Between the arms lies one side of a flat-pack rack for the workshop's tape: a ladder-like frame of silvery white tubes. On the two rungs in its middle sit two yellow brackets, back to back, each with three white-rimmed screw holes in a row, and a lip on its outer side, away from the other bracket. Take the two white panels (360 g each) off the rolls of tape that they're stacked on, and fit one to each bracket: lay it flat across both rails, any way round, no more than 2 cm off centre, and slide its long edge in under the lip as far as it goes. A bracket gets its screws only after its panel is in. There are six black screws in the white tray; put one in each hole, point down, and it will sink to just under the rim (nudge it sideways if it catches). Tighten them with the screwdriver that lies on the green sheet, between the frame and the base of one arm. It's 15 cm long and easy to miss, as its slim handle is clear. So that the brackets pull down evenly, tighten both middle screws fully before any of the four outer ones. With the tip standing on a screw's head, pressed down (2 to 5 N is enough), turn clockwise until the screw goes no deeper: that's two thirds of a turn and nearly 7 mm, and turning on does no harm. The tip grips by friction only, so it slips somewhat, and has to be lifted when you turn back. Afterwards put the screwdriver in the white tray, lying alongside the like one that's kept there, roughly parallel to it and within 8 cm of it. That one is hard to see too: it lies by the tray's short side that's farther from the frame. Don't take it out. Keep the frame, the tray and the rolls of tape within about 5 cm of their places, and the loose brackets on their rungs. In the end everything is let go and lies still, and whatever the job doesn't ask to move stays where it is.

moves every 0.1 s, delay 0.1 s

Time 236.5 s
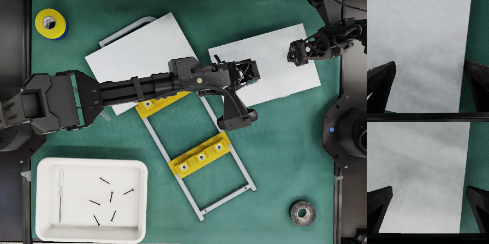C592 R583712290477597492594525524071 L537710277525596509408527471071

R488499496 L507501503
R488498496 L506501502
R488499496500497502500 L506501503
R488491496 L505490503500500497500
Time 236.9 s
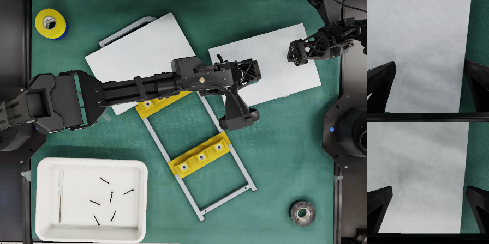C592 R583712291477597493594524524071 L537710277524597509408525471071

R488483496500499501500 L503481504501500497500
R488468497 L502466503
R488456501502498502500 L504449504501500496500
R484460492502497503500 L504443494501499495500
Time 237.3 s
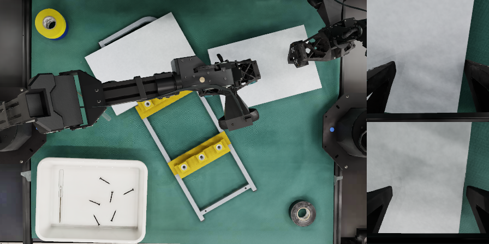C592 R582707288478597491594523523071 L536709277521597508407523471071

R481468480502497503500 L502445482501498494500
R476480469502495502500 L501457469501497493500
R474488461501494503500 L500465460502498493500
R475493460500494503500 L500472460502499493500
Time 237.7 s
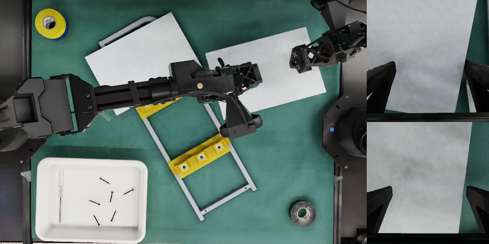C592 R579699283479598492594522525071 L533700271519598508408521467071

R475495460500495504500 L501473462502498492500
R476495460500495504500 L500476466502497492500
R476495461500495504500 L499477470502497492500
R477495461500495504500 L499478471502497492500
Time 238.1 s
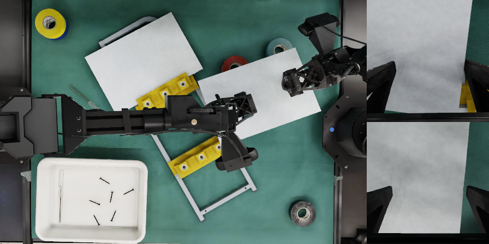C592 R574699270480598491593522530071 L530699253519598508409520465071

R477495460500496504500 L499478471502497492500
R478495461501496504500 L500478474502497492500
R477495461501495504500 L499480473502497493500
R477495461500495504500 L499481474503497493500
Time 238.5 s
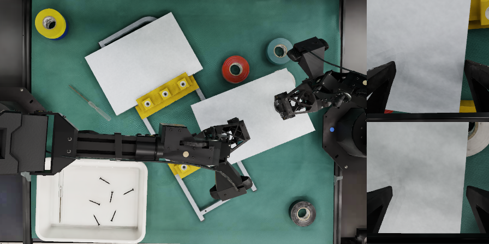C592 R570699257481598490592521533071 L526698238519598509410521462071

R478494462500496504500 L500481476503496493500
R478494461500496504500 L500482476502496493500
R478495460500496505500 L500482477502496493500
R477495461500496505500 L500484479502496494500
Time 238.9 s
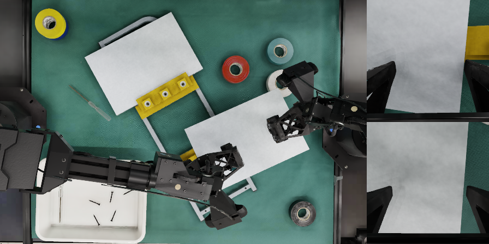C592 R565700242482598489590521537071 L522698222520597510412522458071

R475494460500496505500 L500484479502496494500
R474492460500496505500 L500484477502496495500
R473491461500496505500 L502484478501496495500
R472491460500495505500 L504485477501496495500
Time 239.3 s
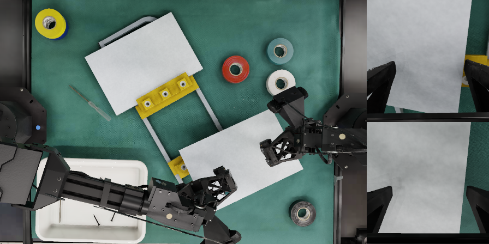C592 R562701230483598489589521540071 L519697210520597512413523456071

R472491459500495505500 L505488476502496495500
R471490459499496506500 L505492478502495496500
R471492459499496506500 L506496480502495496500
R472493462499497506500 L508499486502495496500
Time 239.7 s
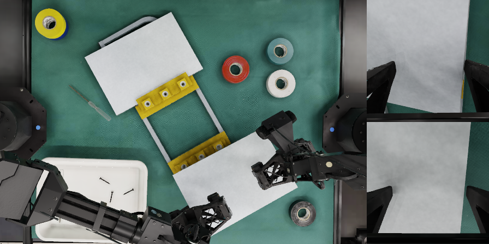C592 R558701218484598489588519544071 L516695195521597511415524453071

R473493465499497506500 L509500491503496497500
R477491476498498506500 L512499504503496497500
R479496484498499506500 L515504513503496496500
R480500489498500506500 L516508518502496496500
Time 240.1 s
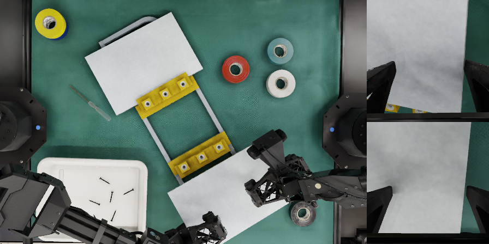C592 R554703209485598489586518547071 L513697185520597512416524452071

R480501488497500507500 L517510518502496496500
R481500489497500507500 L517509520503497496500
R483498491497500506500 L516507524503496497500
R485498492497500506500 L518506528503496497500
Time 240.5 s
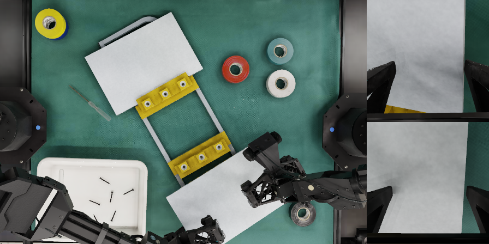C592 R553707208484598489586519548071 L513700182521597511415524452071

R486499493498500506500 L518506530503496496500
R486499493498500506500 L518507530503496496500
R487499493498500506500 L518508531503495497500
R488497494498500505500 L517506531503496497500
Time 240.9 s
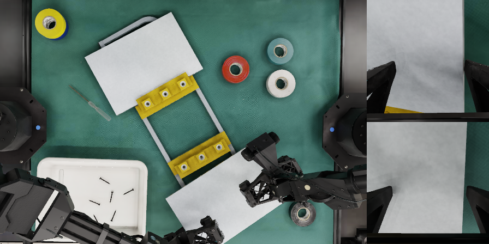C592 R552709208484598489586519548071 L513702181521597510415524452071

R488495494497500505500 L517504532504496497500
R488494494497501505500 L517503532504496497500
R487492494497500505500 L517501532504496497500
R488492495498500505500 L517501532504496497500
